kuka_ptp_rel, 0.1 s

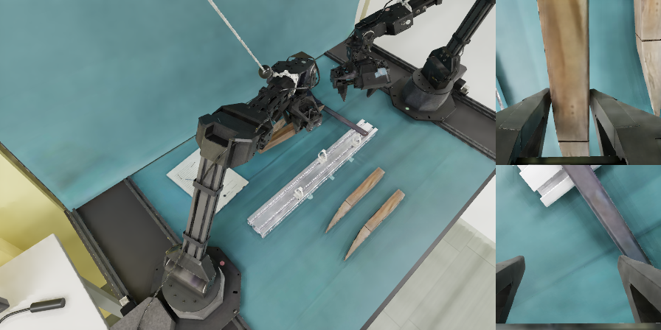R joints -27 -5 30 7 72 -83, 108 -213 117, -16 -8 -98, 58 80 -16, 65. L joints 19 29 -16 0 77 -156, 153 5 102, 0 2 -100, 100 -9 0, 26. Camera -211 496 792, 42 -37 -83, -66 -75 0

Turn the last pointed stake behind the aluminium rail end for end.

R: PTP_REL {A1 -2.43, A2 1.90, A3 -1.70, A4 0.19, A5 0.03, A6 -3.87}
R: GRIP(65.4)
L: PTP_REL {A1 0.04, A2 0.34, A3 1.51, A4 0.02, A5 -1.91, A6 -0.91}
L: GRIP(0.0)
